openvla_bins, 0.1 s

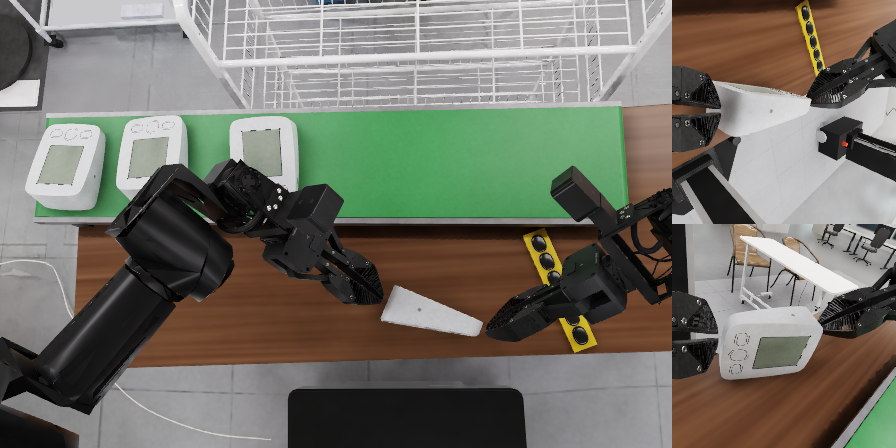R 208 136 748, -66 49 57, 37 -45 81, 4. L 52 97 779, 71 56 43, -42 82 -37, 4. Camera 905, -12 -19 -98

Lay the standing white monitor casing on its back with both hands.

124 127 128 128 128 128 10 132 130 127 127 127 129 8
